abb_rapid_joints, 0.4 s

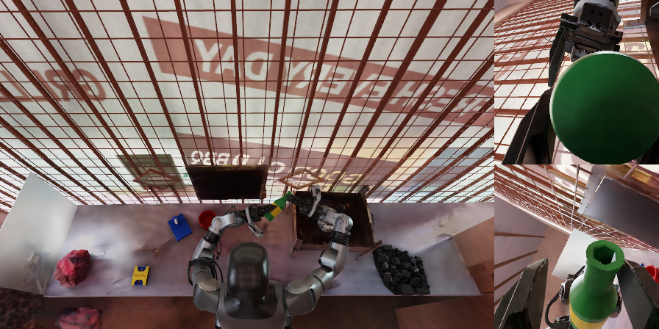R joints -61 -52 -4 37 99 78 41, 344 -121 296, 37 91 19, 43 1 -90, 49. L joints -58 26 -23 11 48 -46 -4, 311 -76 266, 22 -95 22, 25 -17 -95, 43. Camera -89 0 1191, 54 3 -84, 4 -100 -2
T_ROB_R: MoveAbsJ [-61.0,-52.5,-4.0,36.9,99.2,77.8,41.5], vmax, fine, tool0;
T_ROB_R: g_MoveTo 48.6;
T_ROB_L: MoveAbsJ [-58.0,25.7,-22.8,11.2,47.7,-45.7,-4.4], vmax, fine, tool0;
T_ROB_L: g_MoveTo 43.2;

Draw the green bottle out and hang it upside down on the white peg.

T_ROB_R: MoveAbsJ [-55.5,-61.3,-1.3,35.6,87.4,76.3,64.1], vmax, fine, tool0;
T_ROB_R: g_MoveTo 49.9;
T_ROB_L: MoveAbsJ [-45.2,32.2,-16.6,-1.9,35.9,-37.5,-15.5], vmax, fine, tool0;
T_ROB_L: g_MoveTo 0.0;
